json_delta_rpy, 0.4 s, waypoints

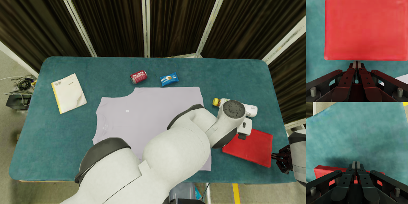R 324 -580 56, 22 7 -97, -94 29 -19, 1. L 428 -348 50, -1 -28 -96, -96 26 -7, 1. Camera 231 -1 868, 38 2 -93, 7 -100 1

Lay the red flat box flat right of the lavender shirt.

{"right": {"position": {"x": 0.2, "y": 33.6, "z": -24.2}, "rotation": {"roll": 2.5, "pitch": -1.0, "yaw": -0.2}, "grip": 0.00}, "left": {"position": {"x": -22.1, "y": -30.0, "z": -10.4}, "rotation": {"roll": -2.0, "pitch": -1.1, "yaw": -0.7}, "grip": 0.00}}
